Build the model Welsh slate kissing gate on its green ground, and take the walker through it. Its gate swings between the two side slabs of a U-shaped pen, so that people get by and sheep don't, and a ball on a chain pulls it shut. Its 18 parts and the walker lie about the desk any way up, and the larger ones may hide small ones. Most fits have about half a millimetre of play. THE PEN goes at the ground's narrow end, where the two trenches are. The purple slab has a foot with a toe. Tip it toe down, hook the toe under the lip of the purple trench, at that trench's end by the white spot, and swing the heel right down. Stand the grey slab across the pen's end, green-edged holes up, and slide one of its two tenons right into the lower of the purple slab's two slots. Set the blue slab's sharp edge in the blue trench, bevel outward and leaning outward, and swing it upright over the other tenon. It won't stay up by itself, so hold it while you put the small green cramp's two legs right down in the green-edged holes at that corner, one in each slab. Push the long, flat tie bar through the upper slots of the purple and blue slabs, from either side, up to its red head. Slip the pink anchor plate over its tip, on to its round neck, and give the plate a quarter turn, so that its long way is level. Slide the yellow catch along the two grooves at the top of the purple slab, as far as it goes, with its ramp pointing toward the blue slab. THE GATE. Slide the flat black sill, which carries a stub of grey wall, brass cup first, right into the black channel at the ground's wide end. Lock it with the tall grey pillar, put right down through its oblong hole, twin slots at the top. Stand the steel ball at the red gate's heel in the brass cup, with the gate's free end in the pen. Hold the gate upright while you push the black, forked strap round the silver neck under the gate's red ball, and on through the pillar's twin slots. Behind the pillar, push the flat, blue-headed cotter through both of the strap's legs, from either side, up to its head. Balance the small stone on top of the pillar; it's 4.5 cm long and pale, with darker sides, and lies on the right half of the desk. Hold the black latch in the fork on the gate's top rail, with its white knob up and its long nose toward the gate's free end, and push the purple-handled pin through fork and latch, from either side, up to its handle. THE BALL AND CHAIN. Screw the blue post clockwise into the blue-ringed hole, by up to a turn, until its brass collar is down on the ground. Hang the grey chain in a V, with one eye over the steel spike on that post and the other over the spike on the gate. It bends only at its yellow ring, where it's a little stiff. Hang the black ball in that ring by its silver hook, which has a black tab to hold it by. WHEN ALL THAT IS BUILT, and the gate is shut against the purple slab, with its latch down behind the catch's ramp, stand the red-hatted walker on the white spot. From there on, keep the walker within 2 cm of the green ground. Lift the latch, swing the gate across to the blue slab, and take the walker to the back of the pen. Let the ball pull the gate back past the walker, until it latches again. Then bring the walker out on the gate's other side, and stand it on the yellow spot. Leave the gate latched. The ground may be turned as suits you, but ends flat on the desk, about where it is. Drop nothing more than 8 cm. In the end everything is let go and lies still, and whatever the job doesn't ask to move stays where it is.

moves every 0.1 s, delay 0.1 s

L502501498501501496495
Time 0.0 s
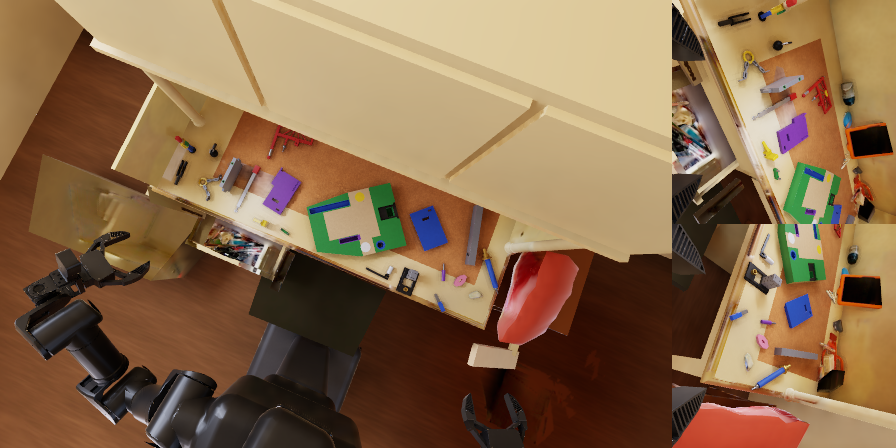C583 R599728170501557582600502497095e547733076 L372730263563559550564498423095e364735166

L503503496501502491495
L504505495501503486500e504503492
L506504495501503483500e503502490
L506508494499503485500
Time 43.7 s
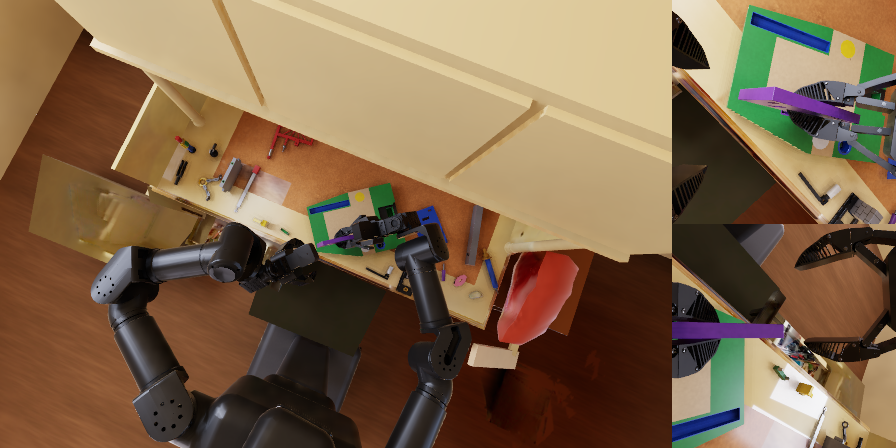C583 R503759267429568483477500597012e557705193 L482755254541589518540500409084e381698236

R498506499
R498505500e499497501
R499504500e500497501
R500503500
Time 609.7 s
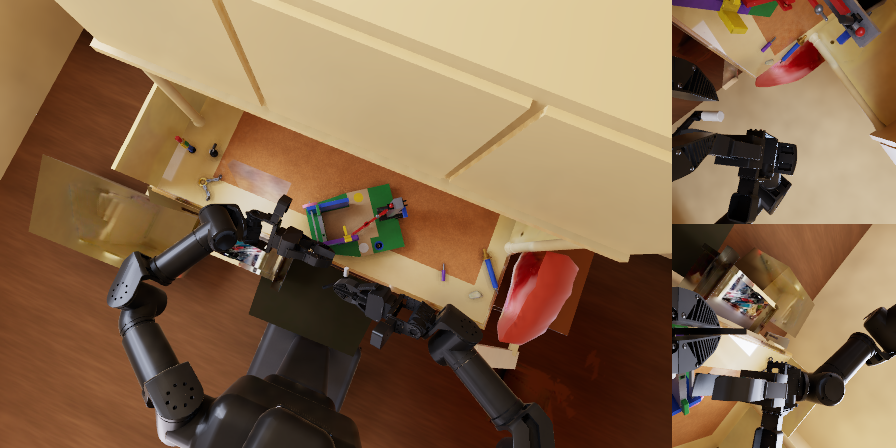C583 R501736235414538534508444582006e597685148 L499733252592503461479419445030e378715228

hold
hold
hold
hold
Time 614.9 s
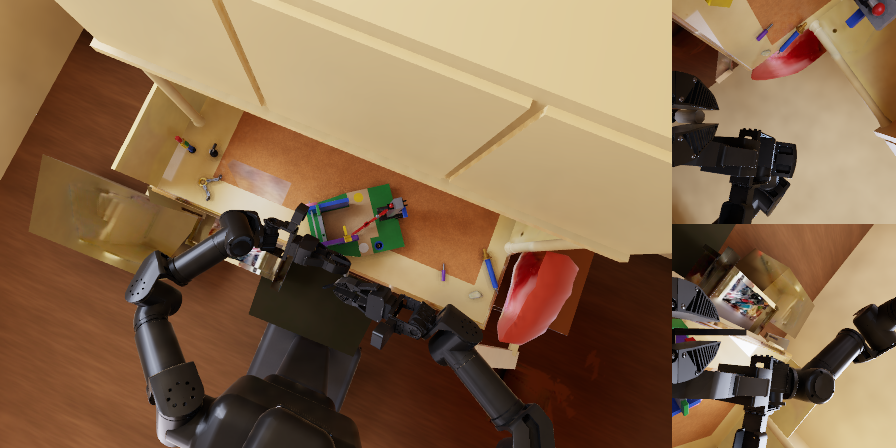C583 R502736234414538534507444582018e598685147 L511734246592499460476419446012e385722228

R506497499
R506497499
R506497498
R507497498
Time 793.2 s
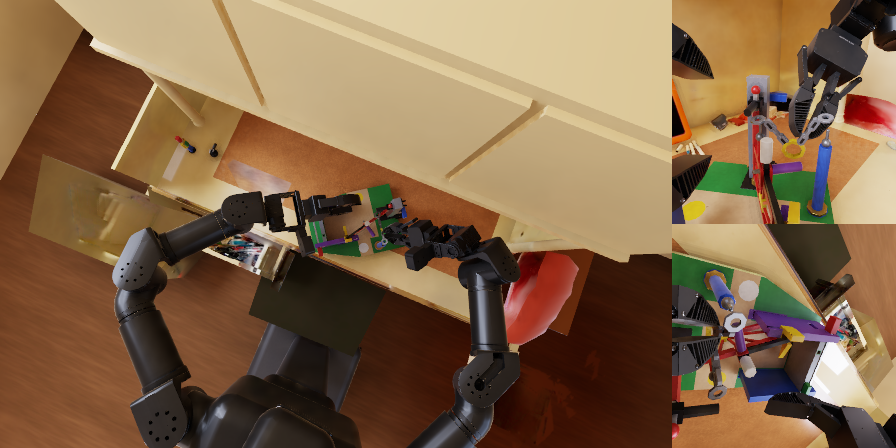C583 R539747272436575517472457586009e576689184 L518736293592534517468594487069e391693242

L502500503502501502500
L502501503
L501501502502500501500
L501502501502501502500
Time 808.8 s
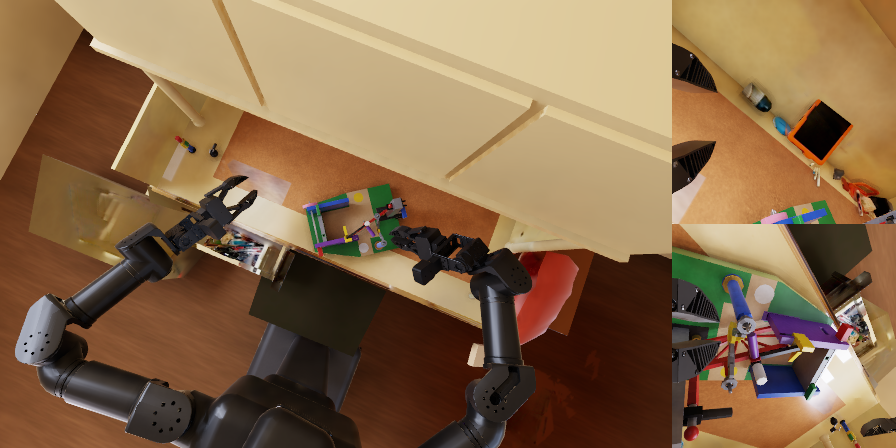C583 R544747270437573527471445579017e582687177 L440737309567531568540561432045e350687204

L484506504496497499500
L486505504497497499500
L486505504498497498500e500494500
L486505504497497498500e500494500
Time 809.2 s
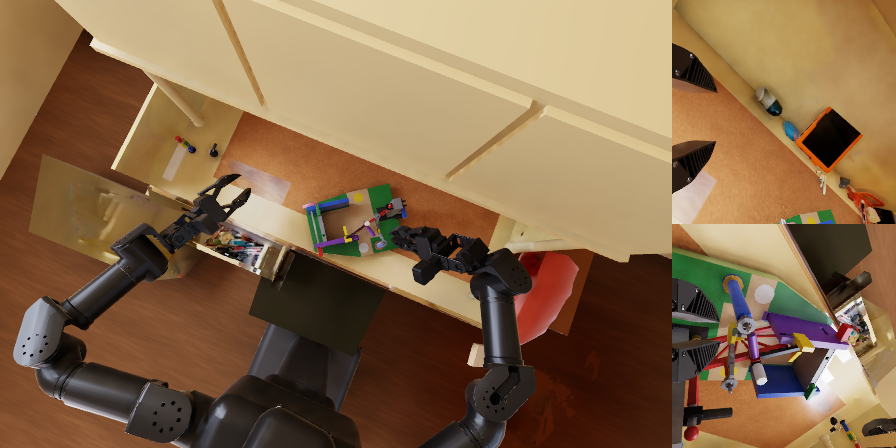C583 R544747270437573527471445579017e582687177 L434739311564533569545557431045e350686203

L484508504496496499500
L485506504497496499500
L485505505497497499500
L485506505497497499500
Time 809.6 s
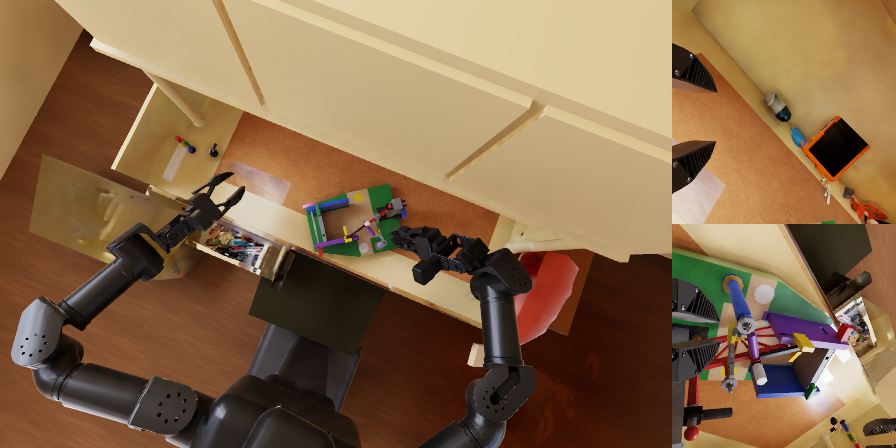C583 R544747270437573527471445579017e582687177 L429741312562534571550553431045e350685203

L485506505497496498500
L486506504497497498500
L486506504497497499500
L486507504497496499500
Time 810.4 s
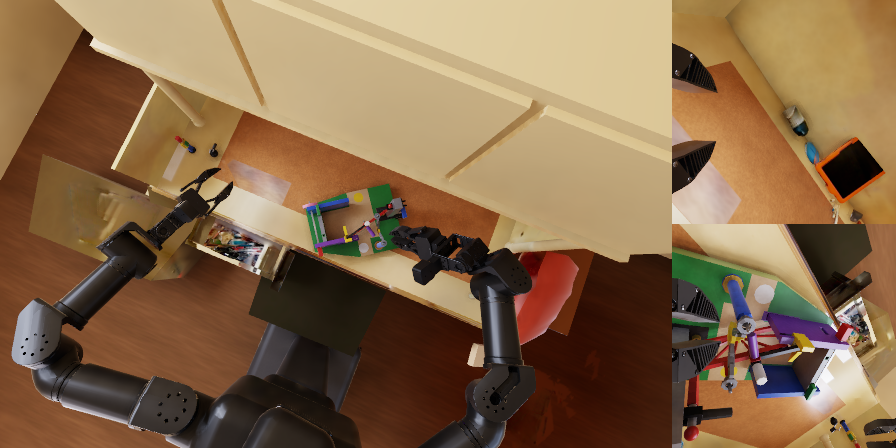C583 R544747270437573527471445579017e582687177 L418745317557537573559544432045e350685202

L486507505497496498500
L489507504497497498500
L490507504497497498500
L489508505497496498500
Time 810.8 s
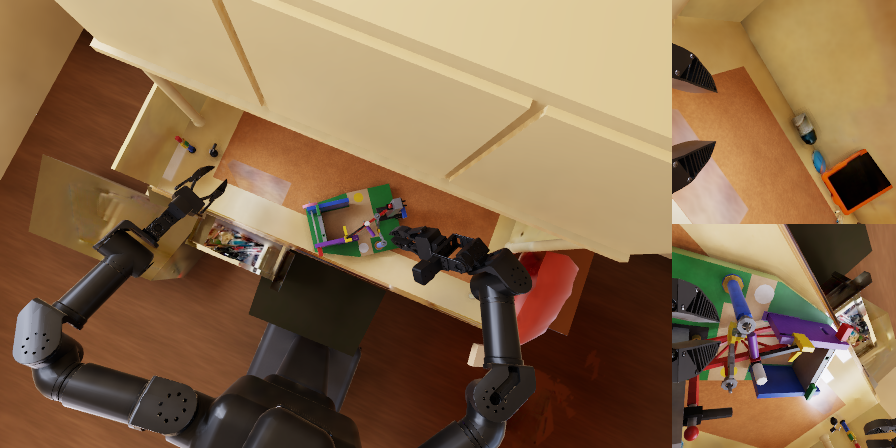C583 R544747270437573527471445579017e582687177 L413747319555538574563539433045e350685203

L488509505496496498500
L488509505496497498500
L487509505497497498500
L487509505497496498500
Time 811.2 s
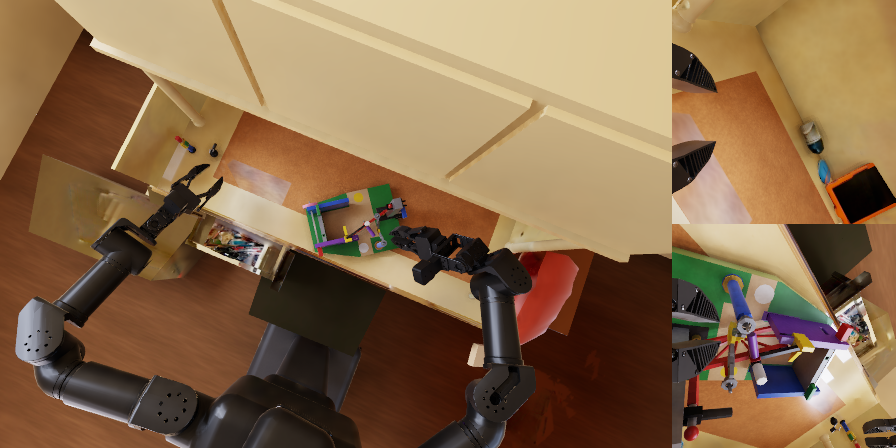C583 R544747270437573527471445579017e582687177 L409749321552540575568534435045e350686204

L488509505496496498500
L493506503497498499500
L492506503498497499500
L490508505497496498500
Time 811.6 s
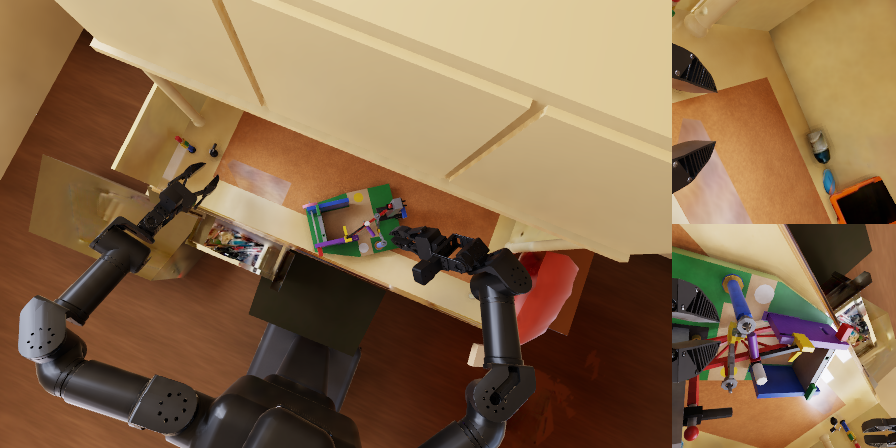C583 R544747270437573527471445579017e582687177 L405752323550542576571530437045e351687205

L489511506496496498500
L489511506496496498500
L489510505496496498500
L489510505496496497500
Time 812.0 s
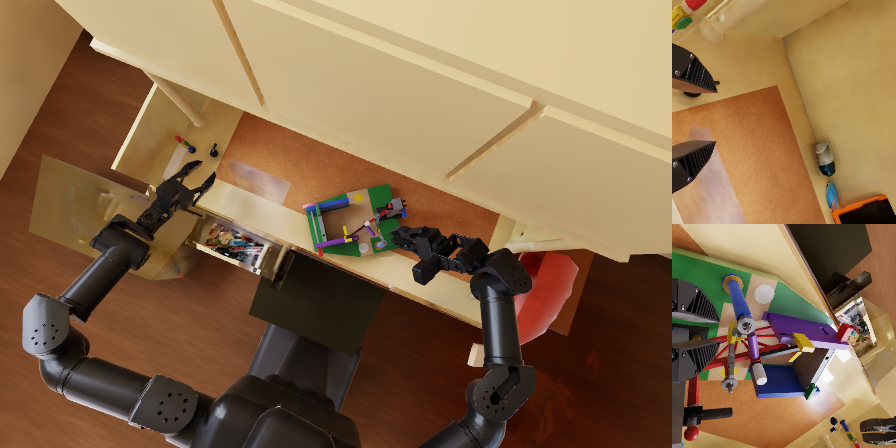C583 R544747270437573527471445579017e582687177 L401755326547544577576524440045e352688206

L492508504497497498500
L492509504497497498500
L492510505496496497500
L491512506496495497500
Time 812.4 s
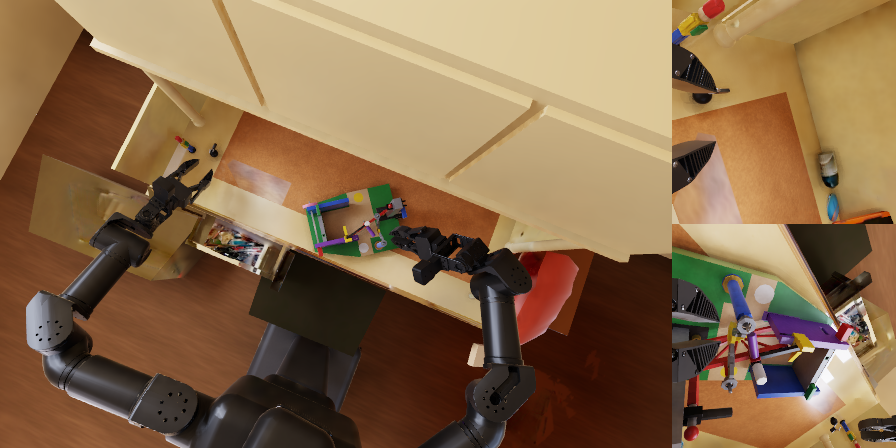C583 R544747270437573527471445579017e582687177 L397758328545545577580518442045e352689208

L491512506496495497500
L491512506495496498500
L493510504496497498500
L495507505498496498500
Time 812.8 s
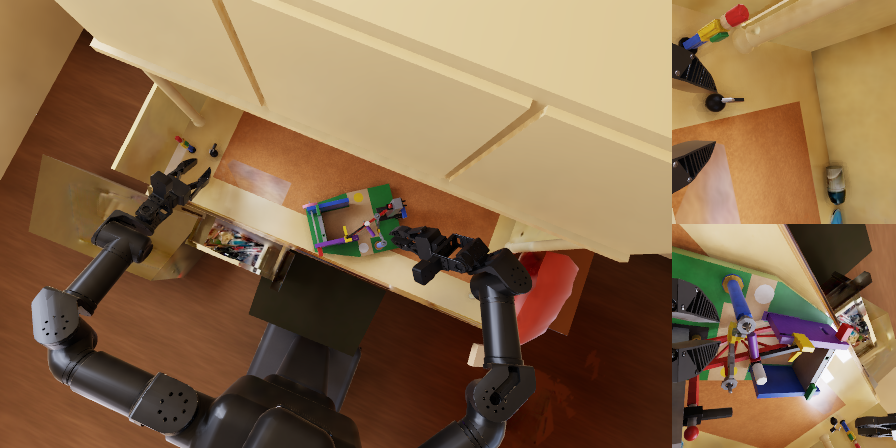C583 R544747270437573527471445579017e582687177 L394762330542548577584512447045e354691210

L496508505498496498500
L496510504497497498500
L496509504497497498500
L496508504497497498500
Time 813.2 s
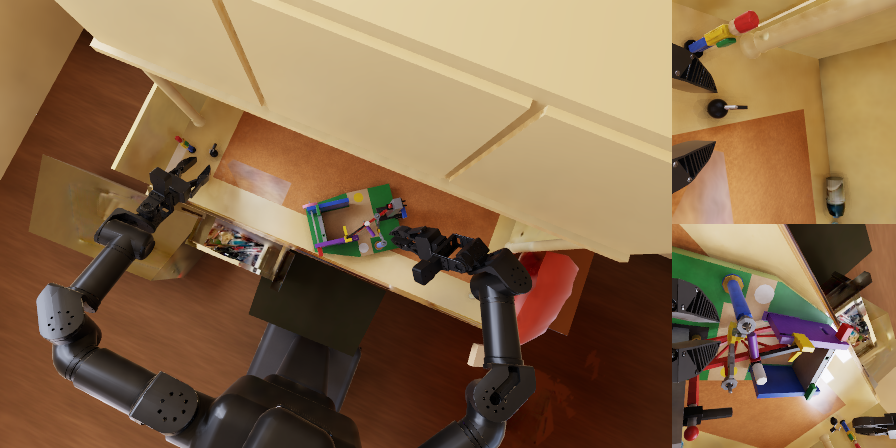C583 R544747270437573527471445579017e582687177 L393765333540549577587507451045e355692212

L497507503498498498500
L497506503498498498500
L497506502498498499500
L498505501
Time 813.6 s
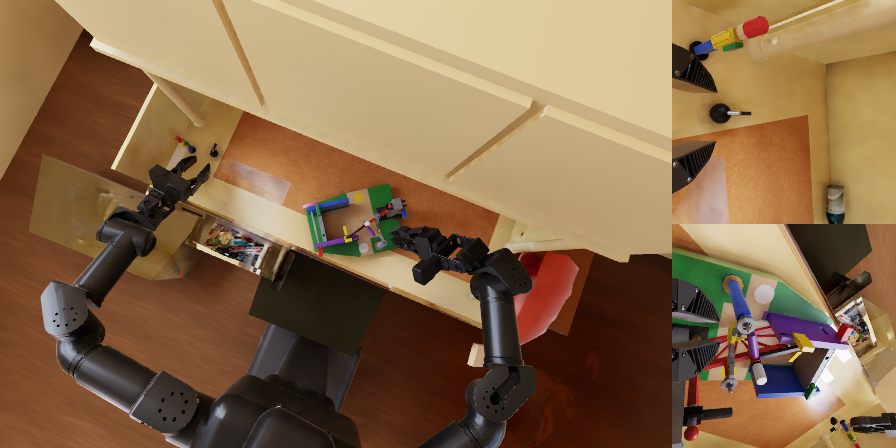C583 R544747270437573527471445579017e582687177 L392767334539550577588503453045e356693213

L499504502499499499500
L499505502
L500505502
L499504501
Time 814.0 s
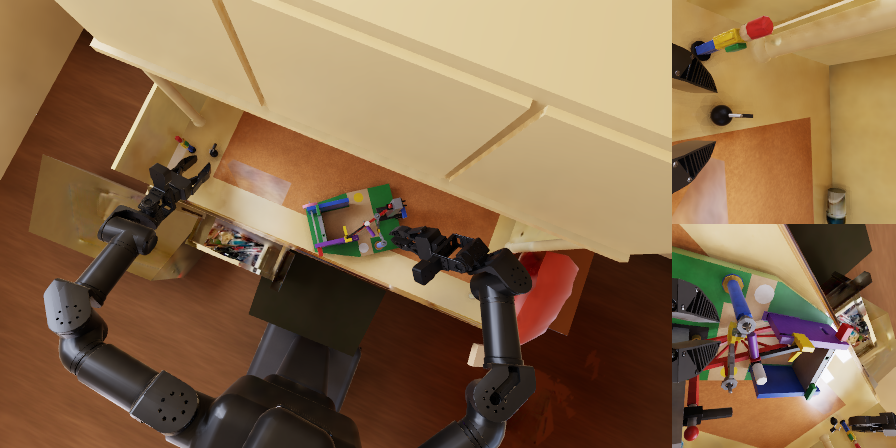C583 R544747270437573527471445579017e582687177 L392768335539551577589502454045e357694214

L500504501
L499504501
L500504501
L499504501499499500500
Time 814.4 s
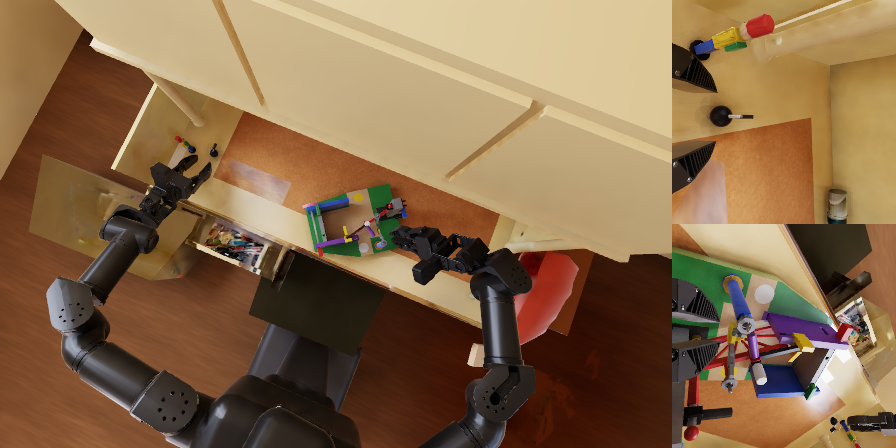C583 R544747270437573527471445579017e582687177 L392769336539551577589502454045e358695215

L500504500
L499503501
L499503501
L499503501
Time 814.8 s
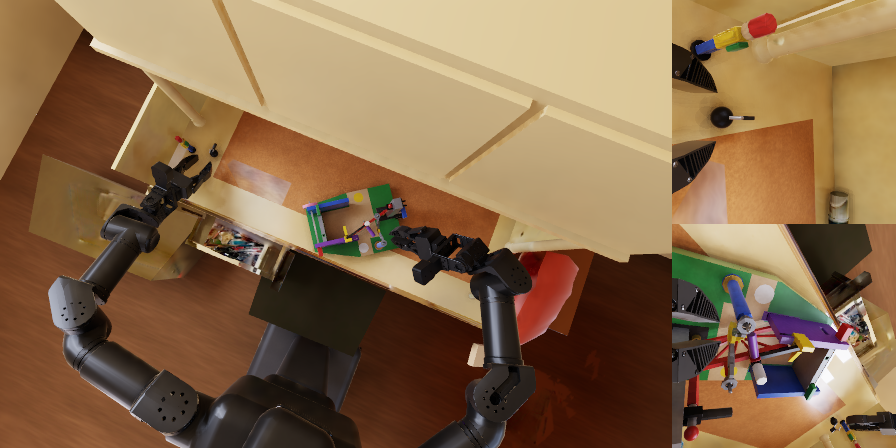C583 R544747270437573527471445579017e582687177 L392770337538551577589502455045e358696216

L500504501
L500504501
L500504500499499499500
L499503500
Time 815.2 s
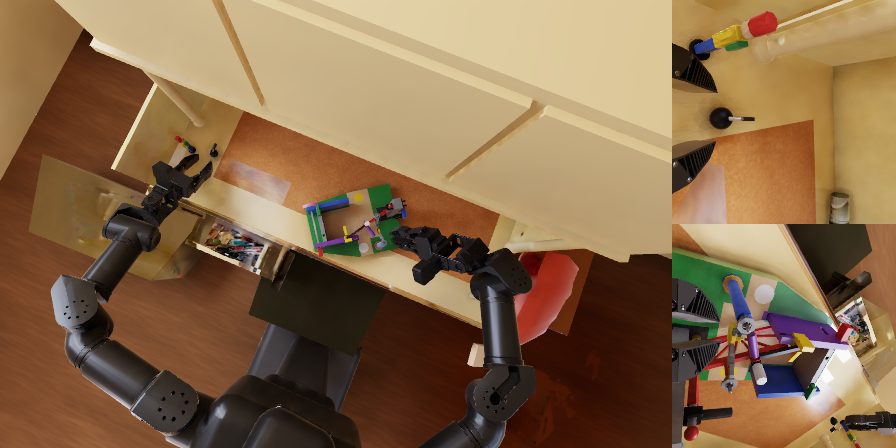C583 R544747270437573527471445579017e582687177 L392771337538551577589501455045e359696216

L499502500
L499502499
L499502499
hold
hold
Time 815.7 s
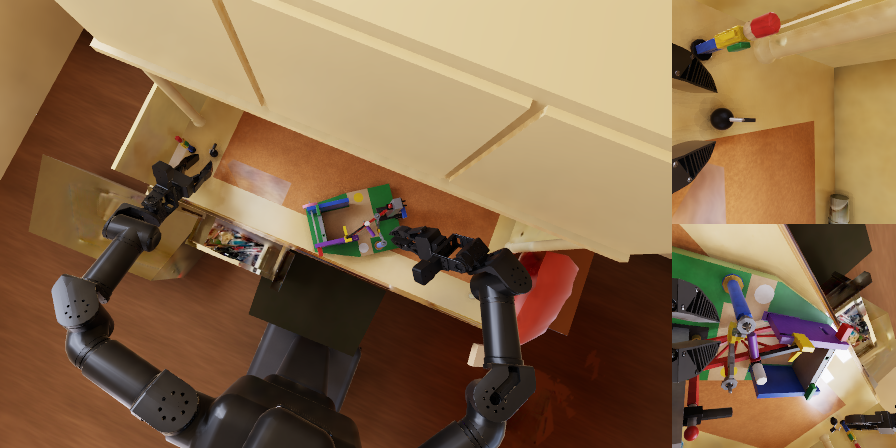C583 R544747270437573527471445579017e582687177 L392772337538551577590500455045e359697217

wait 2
L502502503500501500500
L505505506500502500500
L505505507
L504504507500502500500
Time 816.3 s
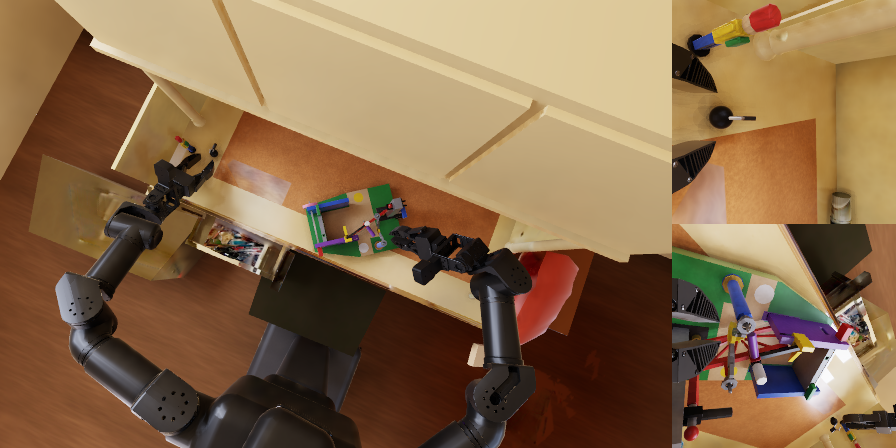C583 R544747270437573527471445579017e582687177 L393773339539551576589500454045e361698218

L503504506
L502503505500501501500
L502502505
L502501505500501500500
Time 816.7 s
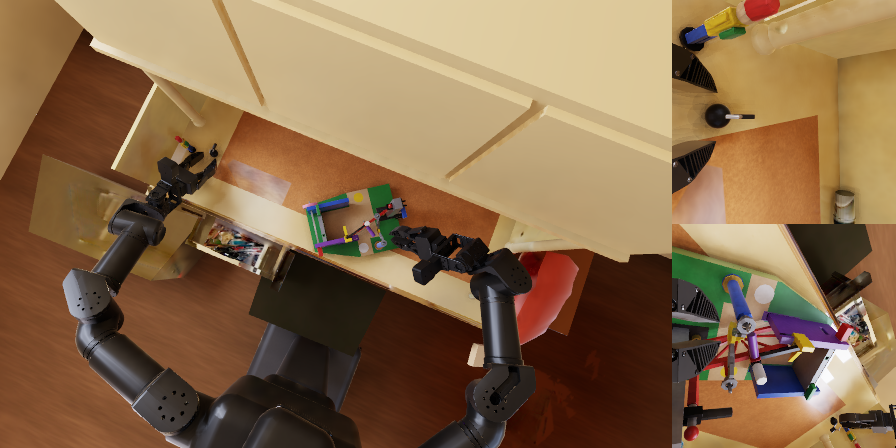C583 R544747270437573527471445579017e582687177 L394775341541552575588500452045e363700220

L503501505
L502501505500501500500
L503501504
L501501504
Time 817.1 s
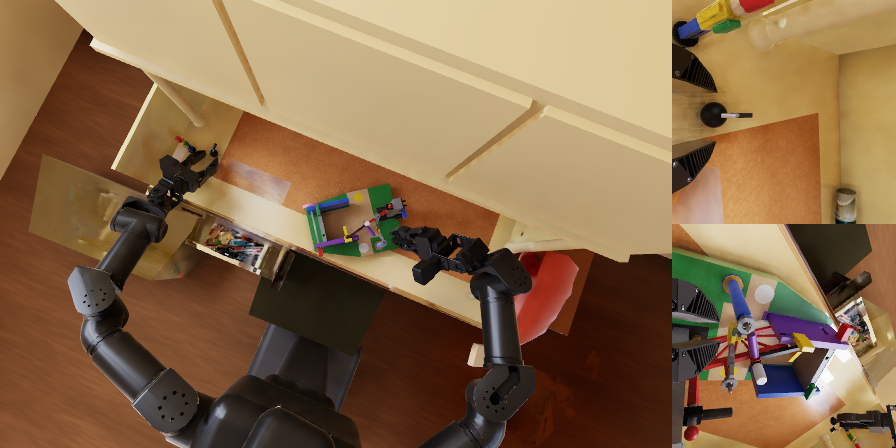C583 R544747270437573527471445579017e582687177 L395776342542552574587500451045e365701222

L502501504
L502500503500501500500
L501500503
L500500504
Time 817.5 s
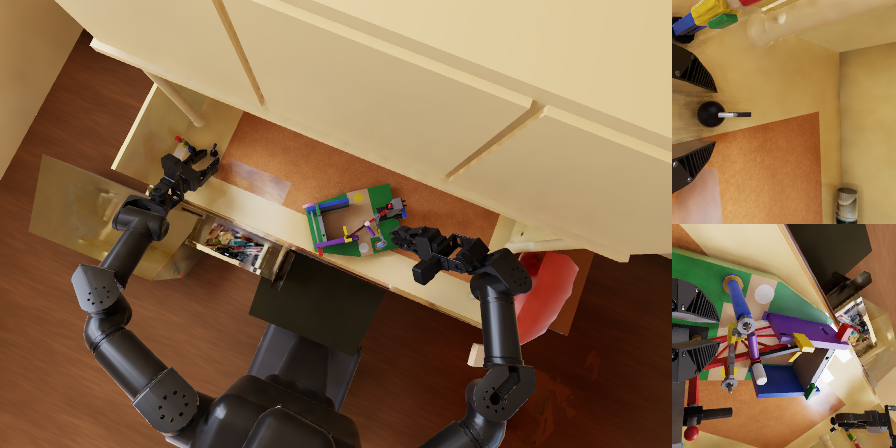C583 R544747270437573527471445579017e582687177 L396777343543552574587500450045e366702223

L501500503
L502500503
L502500504
L502500504
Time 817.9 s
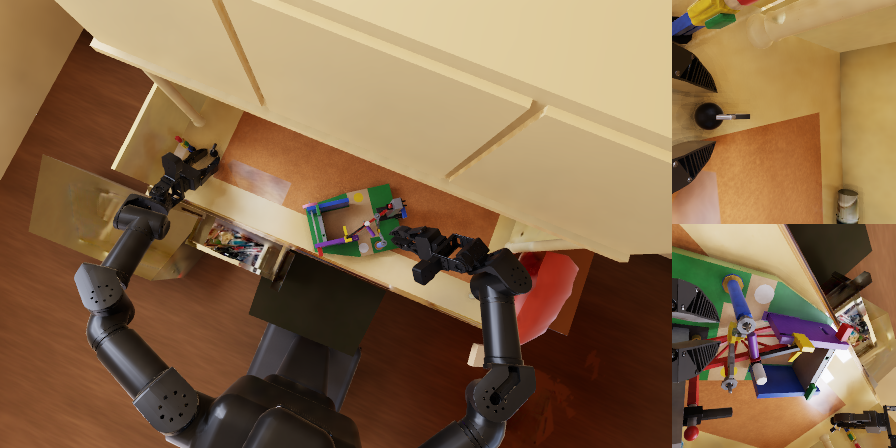C583 R544747270437573527471445579017e582687177 L396778344543552574587500450045e368703224

L501500503
L501500503
L502500503
L501499502501500500460
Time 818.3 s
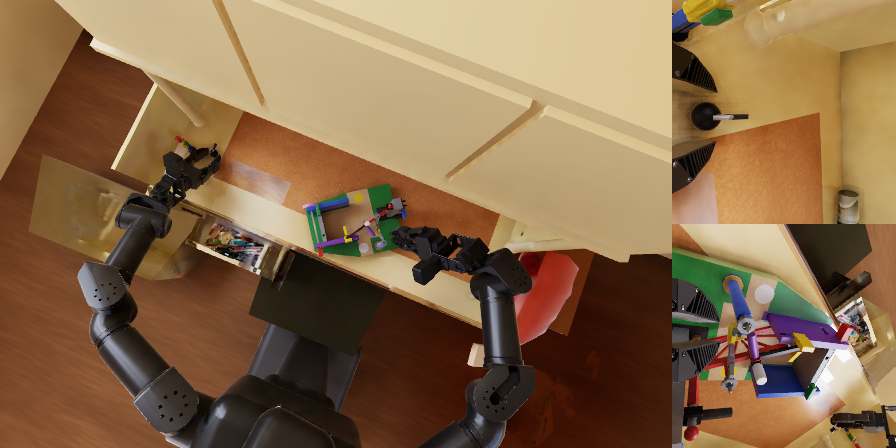C583 R544747270437573527471445579017e582687177 L397779345543552574587500450045e369704225

L500498502501500500460
L500499501500500500465
L500499500500500500473
L500499500500500500473
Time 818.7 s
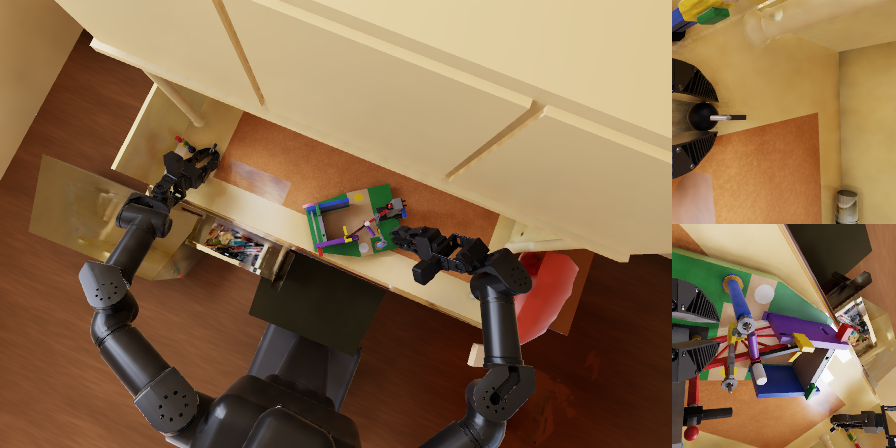C583 R544747270437573527471445579017e582687177 L397778346543552574587500450027e369704225

L500499500500500500473
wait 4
L500494501
L500488501
L500489501
L501488501
L501487500
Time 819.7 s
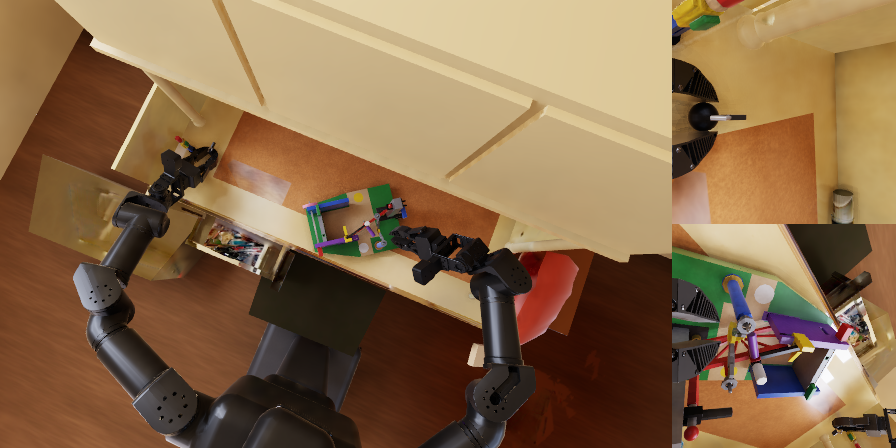C583 R544747270437573527471445579017e582687177 L397775345543552574587500450027e367702224

L501483501
L501487501
L501487501
L501485501
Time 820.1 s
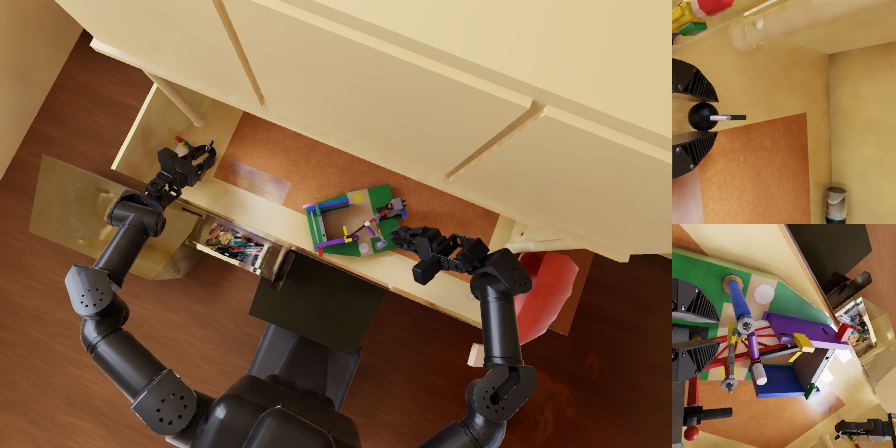C583 R544747270437573527471445579017e582687177 L397770345543552574587500450027e365700223

L501488502
L501495501
hold
hold
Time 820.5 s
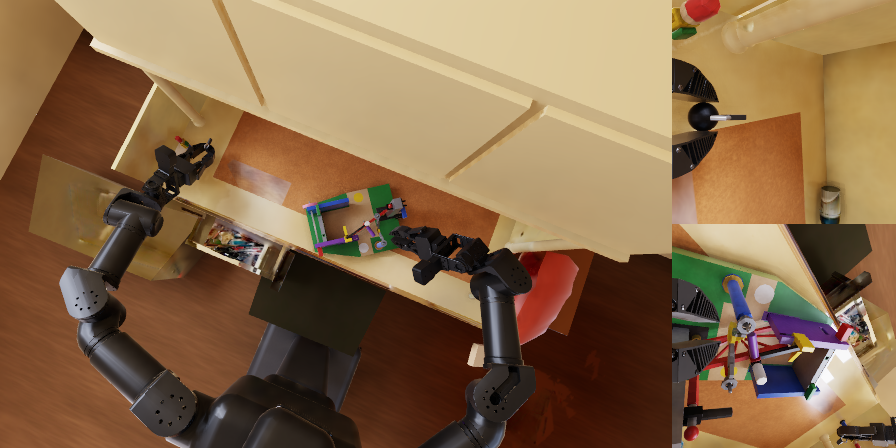C583 R544747270437573527471445579017e582687177 L397767346543552574587500450027e364698222

hold
R500494499 L503498498500502501490
R499488498500501501500 L506496496500504501490
R499484498 L507493495500504501490
R498485497499500501500 L506493495499503501490
R498491498 L504495498
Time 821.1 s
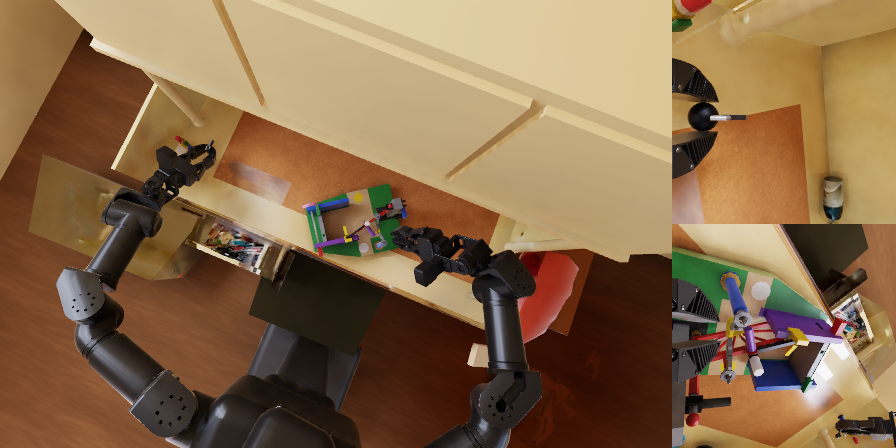C583 R544743270436572528472445579017e584685175 L399766344545553572584501446027e364697222

R498491498499501501506 L506495497500503500490
R498488497498502501506 L508495494500505501490
R497485496499501502505 L509495493500505501490
R496486496499501502500 L509495493499504501490
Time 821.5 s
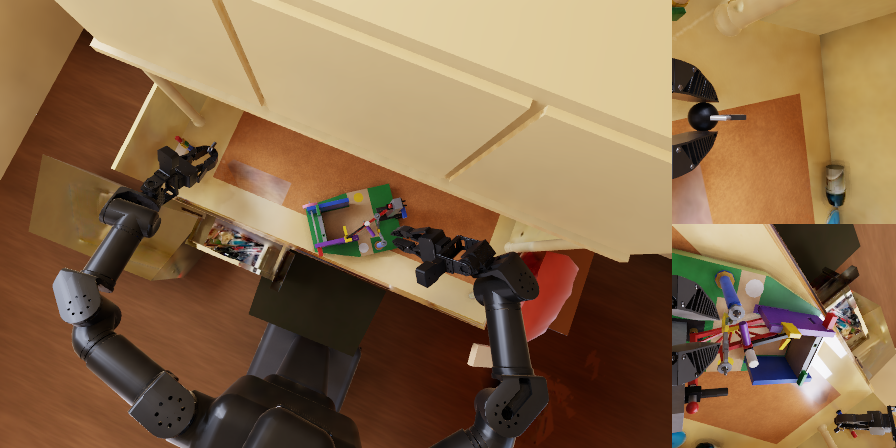C583 R544738269436571527475446581022e585682173 L401764342548554569581502442027e363696221

R497487496498502501500 L510495493499504501490
R497485496498501501500 L510493494500505501490
R497485496498501502500 L510494493500505501490
R498490497 L507495495500503501490
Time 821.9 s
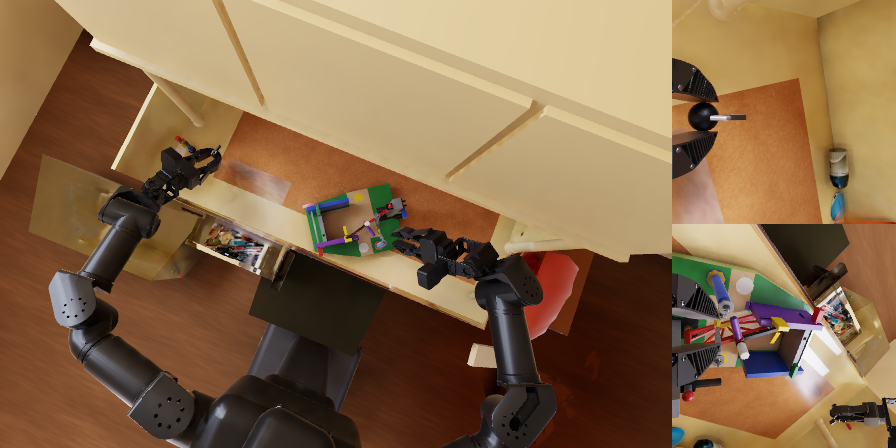C583 R543733267435571527478448583023e587679170 L405763339551556565577503437027e362694220

R497490496499501501500 L508495494500503501490
R496488495498501502500 L510495493500503501490
R496486495498501502500 L511495492499504501490
R496487495498502501500 L512494492499504501490
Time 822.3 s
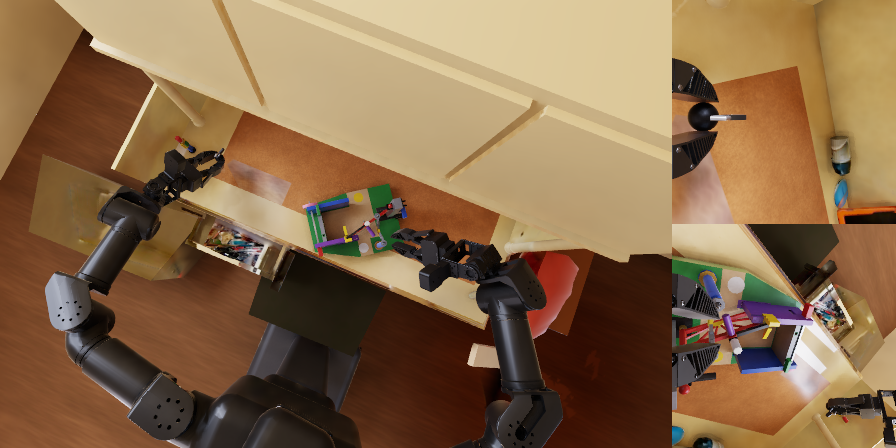C583 R542728266433570526481450584023e589677168 L408762335553558562574504433027e360693219

R495486494498502501500 L512493492500504500490
R495486494497501502500e504499493 L512494491500504500490
R496487494497501502500e504501494 L511495491500503501490
R496489496 L510495493500503501490
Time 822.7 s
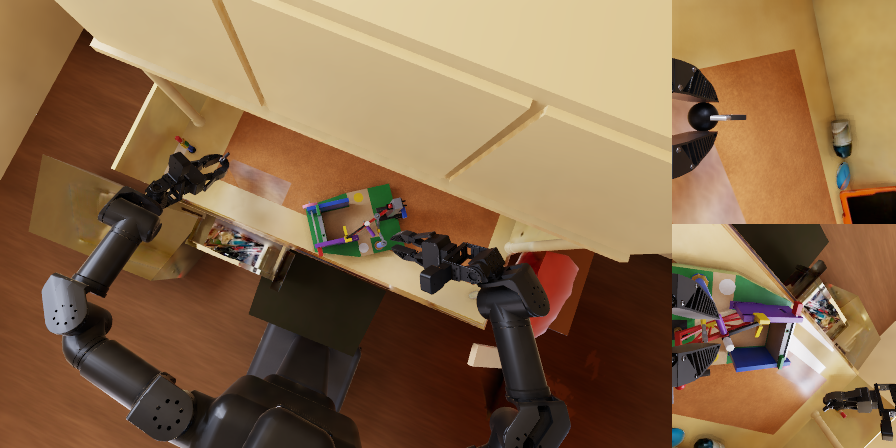C583 R540722263433570526484453587023e590675165 L413760332556559559571504429027e359692218

R495490495498501502500 L510495493500503500490
R495487494498502502500 L510495492500503500490
R495486493498501502500 L511496491500503501490
R494486493498501502500 L512495492500503501490
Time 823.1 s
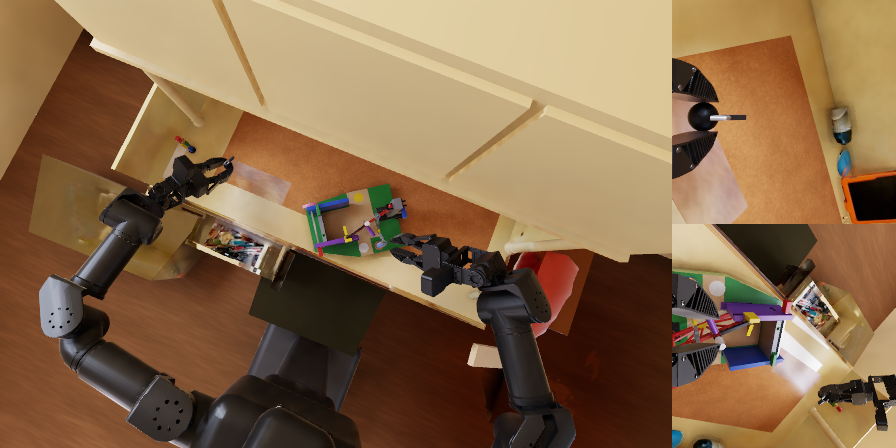C583 R539718261431568525487455588023e591673163 L417759328557560556567504426027e358691217

R494487494498502502500 L512495492500503501490
R495487494498501502500 L512495492500503501490
R495487493497501501500 L512495491500503501490
R495489494498501501500 L509495493
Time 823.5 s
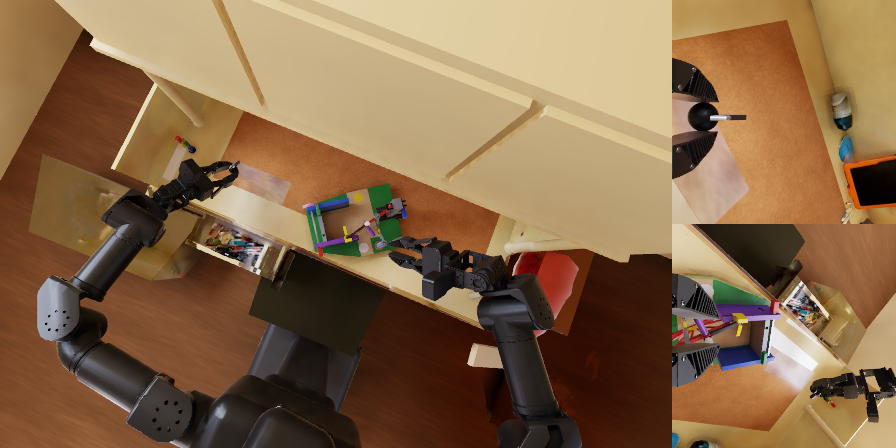C583 R537713259430567524490458590023e592671160 L421758324559561553564505423027e358690216

R494489494498501502500 L509495493500502500490
R494490493497502502500 L510496492499503500490
R494489492497502502500 L512495491500503500490
R493489492497502502500 L512495491500503501490
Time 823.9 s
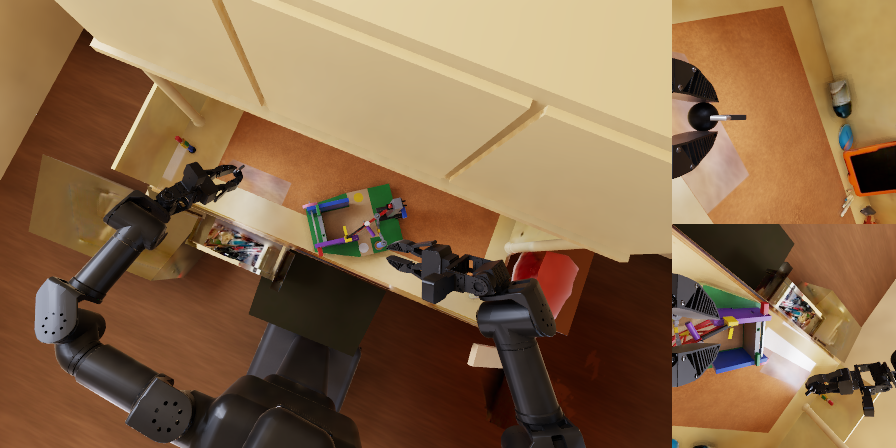C583 R535709256429567523494461592023e593669158 L425756321560562551562505421027e357690215

R493490492496502502500 L512496491500503501490
R493489492497501502500 L512495492500503500490
R494489492497501502500 L511496491500503501490
R495491493497501502500 L509496493
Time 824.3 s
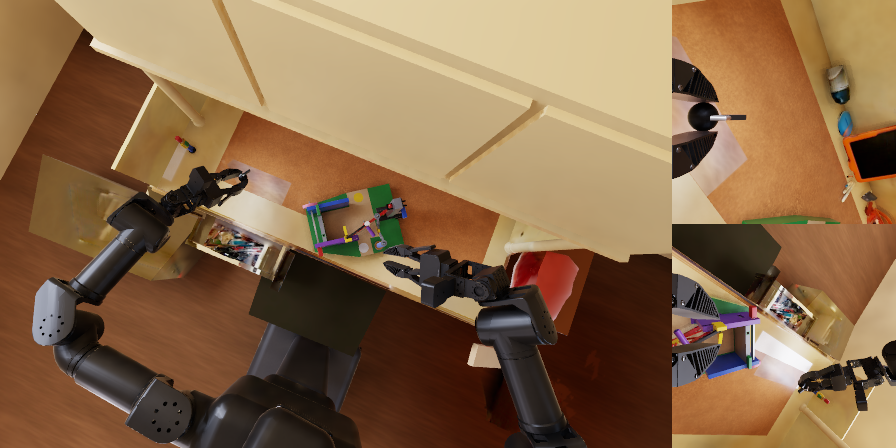C583 R532705253428565522498466594023e593667155 L430755317561563548558505419027e357689215

R495495494497502501500 L510495493500502500490
R495499494497502502500 L510496492500502500490
R494499494497502502500e502503497 L512496491500503500490
R495501494496502502500 L512496491499503501490
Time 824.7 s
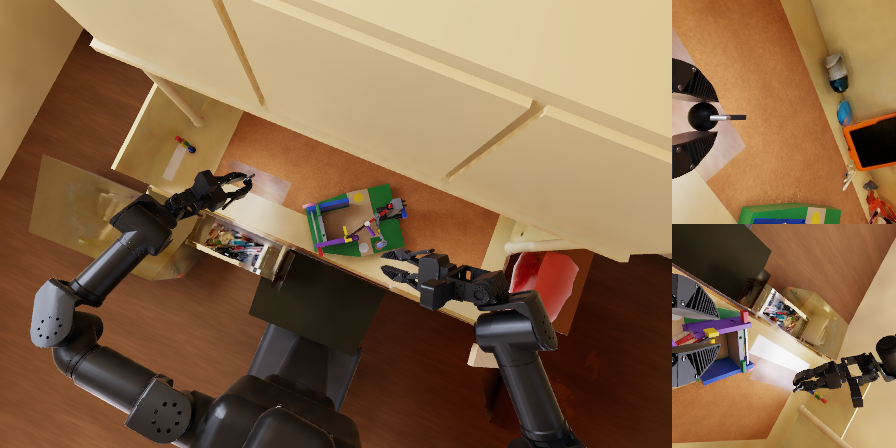C583 R530703250427565521501470595023e594666153 L434754314562564546556506417027e356689214

R493500493496501502500 L512496491
R494501494496502502500 L513495492500503500490
R495500494496502502500 L513496490500503500490
R496499495497501502500 L509496493
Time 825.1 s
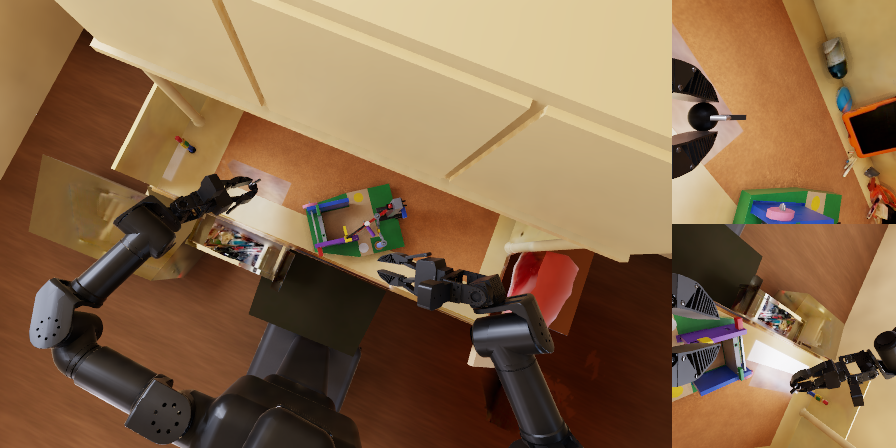C583 R528703248425564519505476597023e594667152 L438753310563565543553505415027e356688214

R496504497497501502500 L510496492500502500490
R497510498496502501500 L510496492500503501490
R497514498495502501500 L512496491500503501490
R497513497495502502500 L513496491500503500490
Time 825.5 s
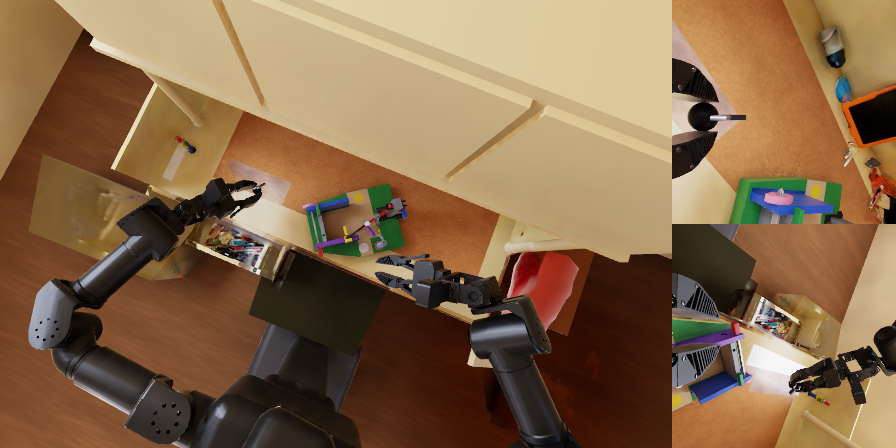C583 R527705247425563518508481598023e595667152 L442753306563566541550506414027e356688214

R496513498496502502500 L513496491500503500490
R496514498496501502500 L513496491500503501490
R497514497495501502500 L513496491
R497512498496501501500 L511496493500502500490
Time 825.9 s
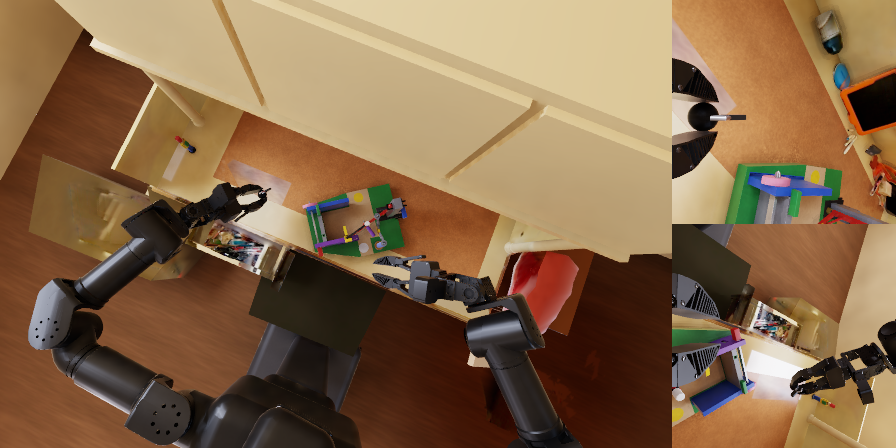C583 R526709246423562517511487599023e595668152 L446752303564566539547506412027e357688214

R497512500497501501500 L511497492499502500490
R497515500497501501500 L512497491499503500490
R497517500496502501500 L513496490500503500490
R497516501496502501500 L512497491500503501490
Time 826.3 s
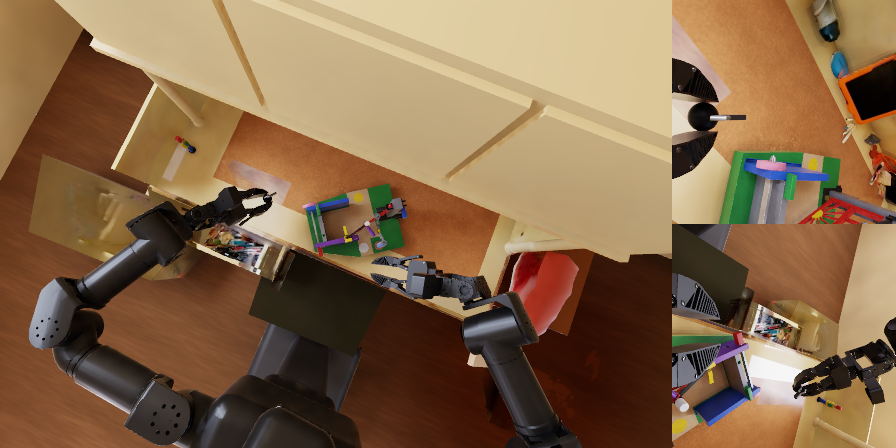C583 R525714246423562516513491599023e595670153 L450751299565567536544505410027e357688215

R497516500496501501500 L513497491
R498517501496501501500e500511505 L513496491500503500490
R499517501497501501500e500512504 L513496490500503500490
R498513501498501502500 L511497492
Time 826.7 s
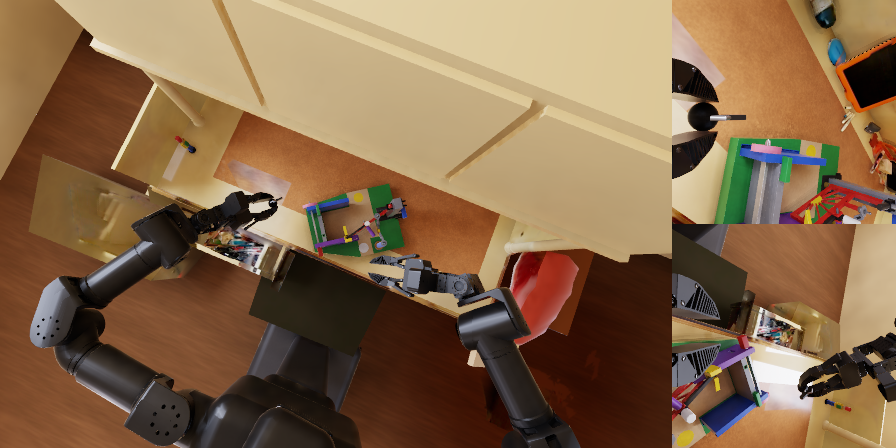C583 R525720246422561514515496599023e595672155 L455750295565568533541505409027e358688216

R498512502498501501500 L511497492500502501490e502506503
R498513502 L511497491500503501490e503506503
R497514501498501500500 L513499489499503500490
R498514501 L512500489499503501490
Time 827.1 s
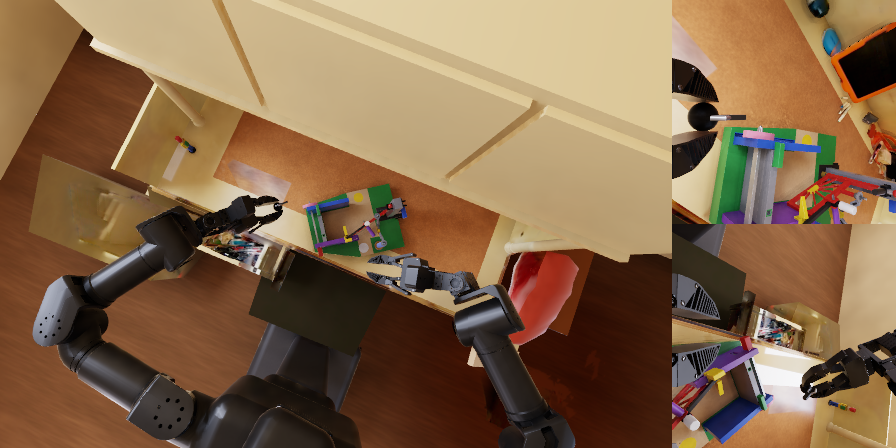C583 R524725247422561514516499599023e594675156 L459749292565569532538506408027e358689217

R497514501498500501500 L513498490
R498515501 L513497490500503500490
R498515501498501500500 L513497490499503500490
R498512501 L510497492500502500490
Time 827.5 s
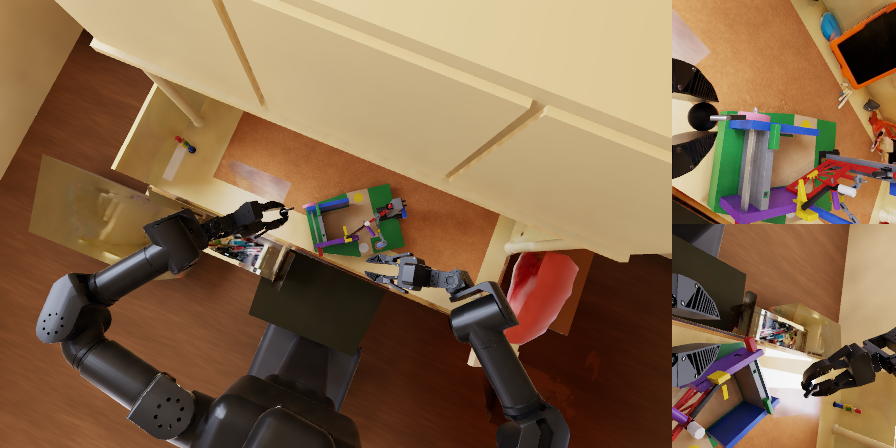C583 R523730247421560513517501599023e594677157 L463749288566570529535505406027e360690218

R498509500 L511497492500503500490
R499508500 L511498491500503501490
R499508501499500501500 L513497491500503501490
R498508501 L513496490
